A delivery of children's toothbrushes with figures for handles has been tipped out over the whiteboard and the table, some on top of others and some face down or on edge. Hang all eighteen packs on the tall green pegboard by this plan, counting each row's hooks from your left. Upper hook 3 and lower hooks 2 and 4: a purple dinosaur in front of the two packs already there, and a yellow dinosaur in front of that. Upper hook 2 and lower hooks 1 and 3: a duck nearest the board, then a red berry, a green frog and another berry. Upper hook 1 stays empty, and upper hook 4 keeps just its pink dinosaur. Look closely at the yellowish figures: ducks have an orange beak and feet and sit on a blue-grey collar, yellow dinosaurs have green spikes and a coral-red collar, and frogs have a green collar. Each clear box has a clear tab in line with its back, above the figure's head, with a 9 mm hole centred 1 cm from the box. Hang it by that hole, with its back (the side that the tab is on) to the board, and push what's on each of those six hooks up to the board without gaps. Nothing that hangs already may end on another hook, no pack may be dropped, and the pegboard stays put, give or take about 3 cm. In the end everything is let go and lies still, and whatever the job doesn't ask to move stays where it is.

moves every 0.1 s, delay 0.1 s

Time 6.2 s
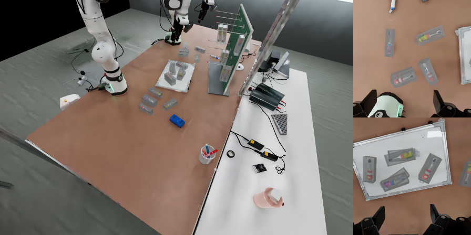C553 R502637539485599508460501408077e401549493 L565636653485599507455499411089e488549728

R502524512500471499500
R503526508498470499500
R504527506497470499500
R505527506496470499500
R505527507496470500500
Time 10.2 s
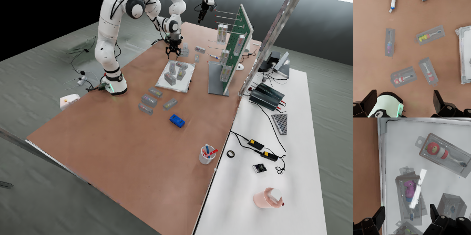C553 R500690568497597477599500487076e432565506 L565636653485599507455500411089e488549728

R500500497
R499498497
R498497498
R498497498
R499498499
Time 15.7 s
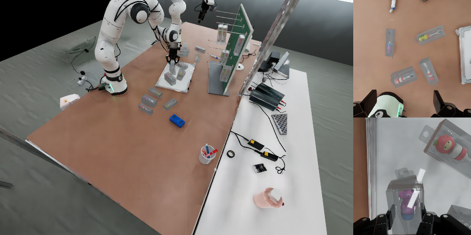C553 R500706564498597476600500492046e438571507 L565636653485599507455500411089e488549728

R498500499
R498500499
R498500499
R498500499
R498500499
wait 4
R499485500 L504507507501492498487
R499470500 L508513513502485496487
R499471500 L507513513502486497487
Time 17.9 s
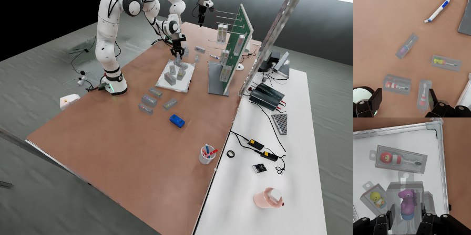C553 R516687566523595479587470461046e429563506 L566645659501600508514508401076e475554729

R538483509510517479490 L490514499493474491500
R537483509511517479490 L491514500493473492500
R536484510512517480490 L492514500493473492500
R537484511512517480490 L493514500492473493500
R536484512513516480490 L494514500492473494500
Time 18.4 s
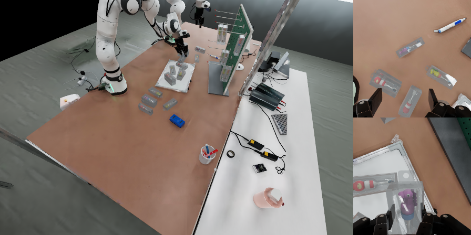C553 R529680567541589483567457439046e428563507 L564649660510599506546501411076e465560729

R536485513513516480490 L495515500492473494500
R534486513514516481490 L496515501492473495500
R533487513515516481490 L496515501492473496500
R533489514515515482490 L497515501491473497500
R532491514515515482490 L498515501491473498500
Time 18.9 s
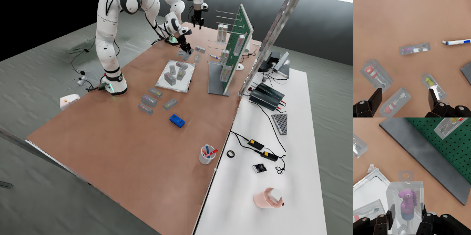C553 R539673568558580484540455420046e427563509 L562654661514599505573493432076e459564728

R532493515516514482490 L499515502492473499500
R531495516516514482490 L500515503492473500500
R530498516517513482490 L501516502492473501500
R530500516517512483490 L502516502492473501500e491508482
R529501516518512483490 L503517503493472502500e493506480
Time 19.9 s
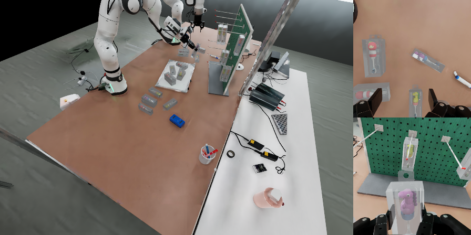C553 R556663570582555484492485402046e429566514 L563665666509600504600492495076e455567716

R531511509513505487490 L506524501495472505500
R530517508508502492490 L507526500495472505500
R524517509504500496490 L508528500495472506500e525485473
R518515510502499497490 L508529499494473506500e528484473
R512513511502498498490 L510530500495472505500
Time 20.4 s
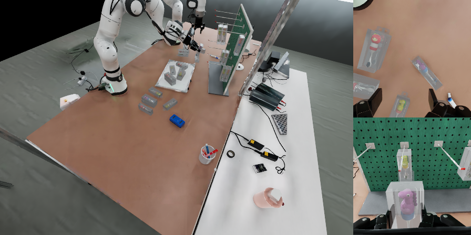C553 R564663569587547484483498401046e432569516 L566672670505600504595494530076e457566708

R508511511502498498490 L510531501495472504500
R507510510501497498490 L511532501495472503500
R506511510501497498490 L510533501494472503500
R506511509 L511535502494472503500
R504509507 L510534501495474502500
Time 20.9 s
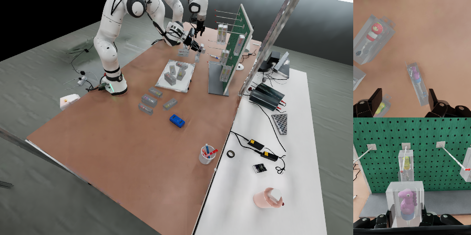C553 R565664571588545485484499401046e433571517 L571681674503600504579495561076e465563698

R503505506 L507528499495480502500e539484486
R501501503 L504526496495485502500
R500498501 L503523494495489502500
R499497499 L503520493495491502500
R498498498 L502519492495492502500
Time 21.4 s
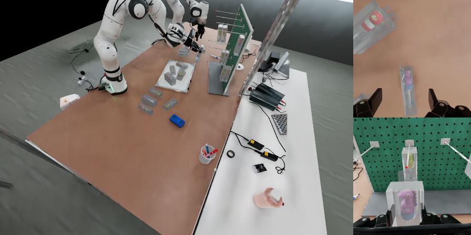C553 R567666573588545487485500401046e435573519 L574690678502600505565495576076e475560692

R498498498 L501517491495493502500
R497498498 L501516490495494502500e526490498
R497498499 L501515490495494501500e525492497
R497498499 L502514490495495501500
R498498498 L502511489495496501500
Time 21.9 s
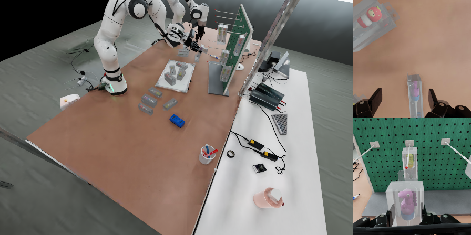C553 R567666573588545487485500401046e435573519 L575694679501600505560495580076e481558690

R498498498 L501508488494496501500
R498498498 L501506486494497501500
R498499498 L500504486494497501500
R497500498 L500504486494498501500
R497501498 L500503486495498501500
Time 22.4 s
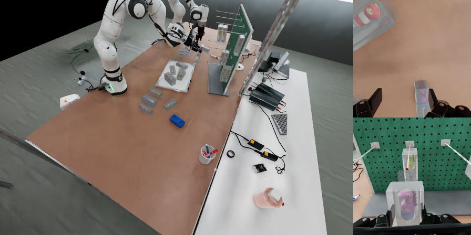C553 R567666573588545487485500401046e435573518 L575696679501600504559496581076e483557690

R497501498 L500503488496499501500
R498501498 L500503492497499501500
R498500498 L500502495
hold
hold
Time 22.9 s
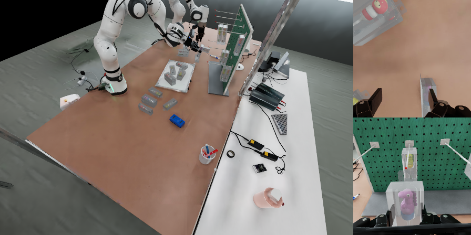C553 R566666572588545487485500401046e434573518 L575697676500600500557500582076e486556691

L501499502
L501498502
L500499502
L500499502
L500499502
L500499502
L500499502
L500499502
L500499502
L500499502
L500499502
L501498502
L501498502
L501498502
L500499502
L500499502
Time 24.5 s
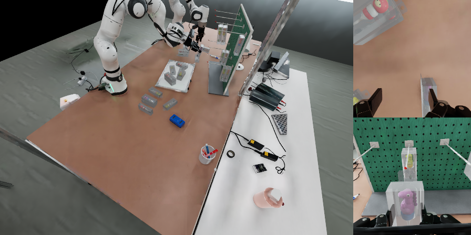C553 R566666572588545487485500401046e434572518 L575697676500600500557500582076e487555691

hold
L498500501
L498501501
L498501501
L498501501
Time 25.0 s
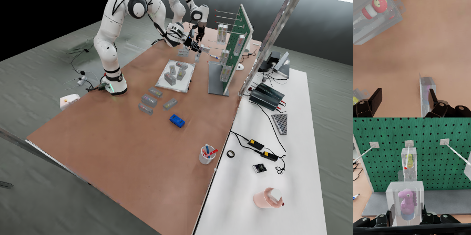C553 R566666572588545487485500401046e434572518 L576697676500600500557499582076e486556690

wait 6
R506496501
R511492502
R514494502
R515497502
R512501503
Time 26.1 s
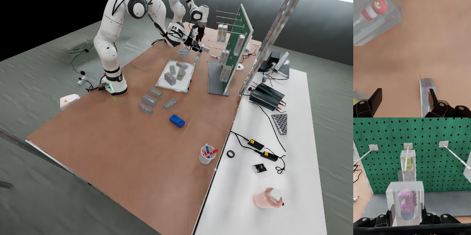C553 R568664571588545487485501401046e434572518 L575697676500600501557500582076e486556690

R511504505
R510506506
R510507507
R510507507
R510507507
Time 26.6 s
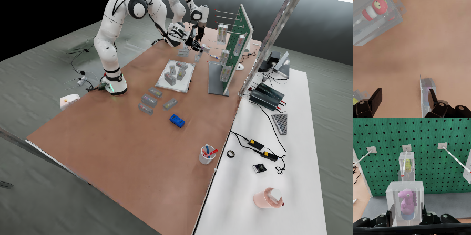C553 R569664570589544486484501401046e435573518 L575697676500600500557500582076e486556691

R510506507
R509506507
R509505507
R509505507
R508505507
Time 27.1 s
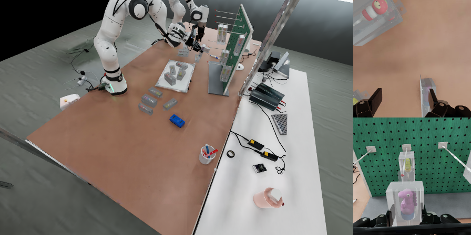C553 R570664570589544486484501401046e436574518 L575697676500600500557500582076e486556691

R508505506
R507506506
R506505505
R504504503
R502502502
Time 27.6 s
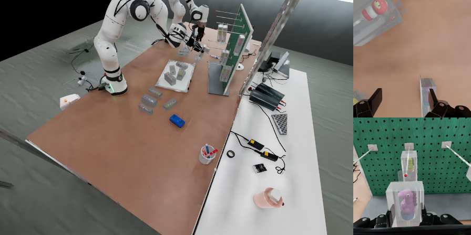C553 R572666572588545487485500401046e437576519 L575697676500600501557500582076e486556690

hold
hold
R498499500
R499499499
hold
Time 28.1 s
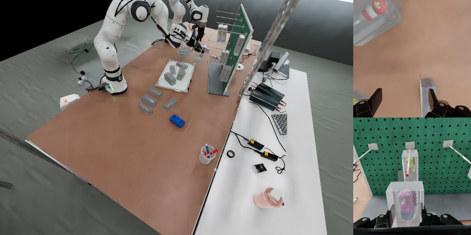C553 R573666572588545487485500401046e438577519 L575697676500600500557500582076e486556691

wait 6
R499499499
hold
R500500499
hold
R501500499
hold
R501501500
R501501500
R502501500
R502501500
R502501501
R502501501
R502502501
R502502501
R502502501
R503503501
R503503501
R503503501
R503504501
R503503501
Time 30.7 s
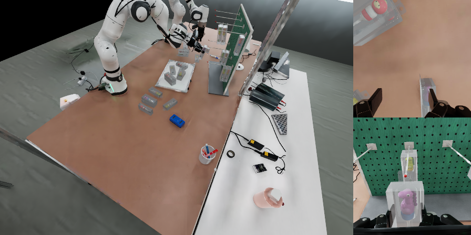C553 R574667571588545487485500401046e439577518 L575697676500600500557500582076e486556691

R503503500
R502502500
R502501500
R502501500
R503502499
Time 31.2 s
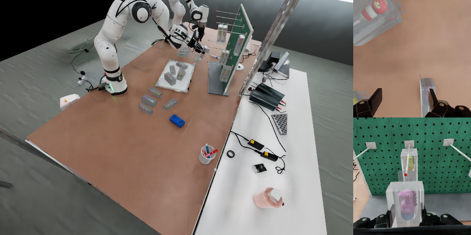C553 R575668571588546487485500401046e440578519 L575697676500600500557500582076e486556691

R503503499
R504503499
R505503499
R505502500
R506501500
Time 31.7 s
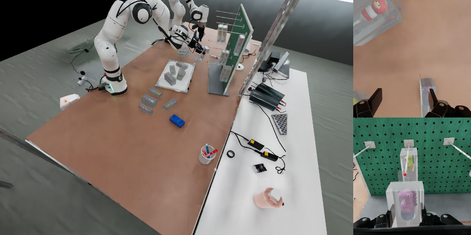C553 R576669571588546487485500401046e440579519 L575697676500600500557500582076e486556691

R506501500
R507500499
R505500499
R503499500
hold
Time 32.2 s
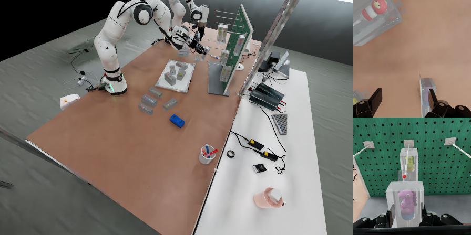C553 R578669571588545487485500401046e442581519 L575697676500600500557500582076e486556691

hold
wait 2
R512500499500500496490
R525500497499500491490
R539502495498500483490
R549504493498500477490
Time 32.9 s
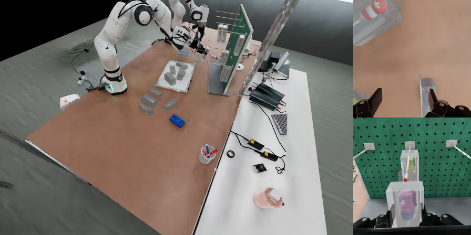C553 R581669571589543487486499401046e443583519 L575697676500600500557500582076e486556691

R538504496499500481490
R525502501500500487490
R513497502501500491527
R504496503501500494527
R501496502501500495527
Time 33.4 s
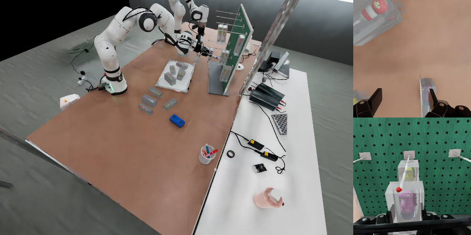C553 R592671568595530487486500401049e448592522 L575697676500600500557500582076e486556691

R500495502501500495519
R500495502501500496506
R500496501501500497500
R500498500
hold
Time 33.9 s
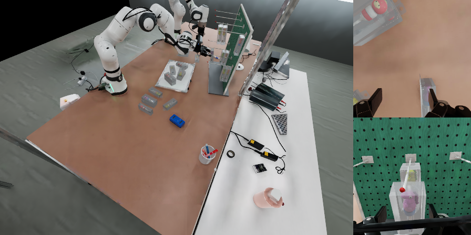C553 R592670569596526487487501401072e447593523 L575697676500600500557500582076e486556691

R499500498
R499501498
hold
hold
R484501501
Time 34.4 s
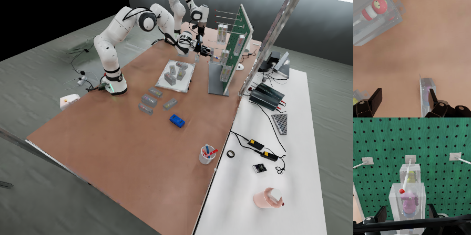C553 R592670569596525487486501401072e447592523 L575697676500600500557500582076e486556691

R469501503
R465500503
R460499499505503505500
R459498493511506509500
R459500484515509514500
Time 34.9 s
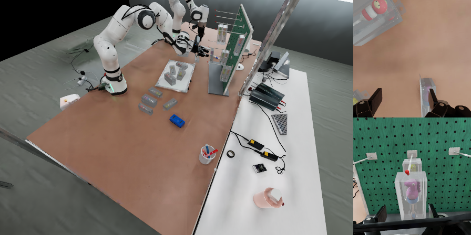C553 R586672572596526487486503401072e445589524 L575697676500600500557500582076e486556691

R457503478517512517500
R456506476517514519500
R456508476517515519500
R456509476516515519500
R456509478515515518500
